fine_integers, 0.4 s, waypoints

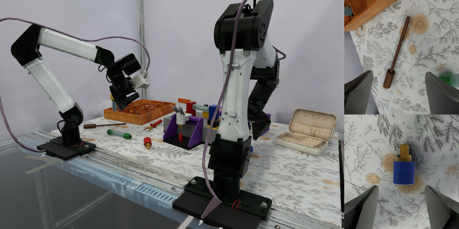R 297 -271 68, 19 39 -90, 86 -51 -4, 54. L 237 275 137, 65 30 -70, -32 -72 -61, 61. Camera -482 -471 350, 81 53 -26, 55 -84 -1
29705,-27143,6780,-24762,-13941,-5334,5419,23659,27531,13677,-23861,7305,-7922,6137

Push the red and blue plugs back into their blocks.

29730,-27644,7049,-24993,-14216,-5525,5442,20265,22978,12870,-23346,14465,-5582,5726
